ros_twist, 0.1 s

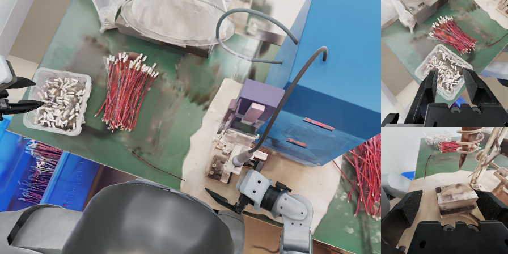R 162 -51 20, 19 92 -34, 98 -21 0, 82. L 190 333 130, 45 -46 -77, -71 -71 1, 40. Camera 100 -7 712, 20 6 -98, 30 -95 0

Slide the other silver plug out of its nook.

right_twist: {linear: {x: -0.004, y: -0.015, z: 0.003}, angular: {x: 0.00, y: 0.00, z: 0.00}}
right_gripper: {position: 0.082}
left_twist: {linear: {x: 0.000, y: 0.000, z: 0.000}, angular: {x: 0.00, y: 0.00, z: 0.00}}
left_gripper: {position: 0.040}
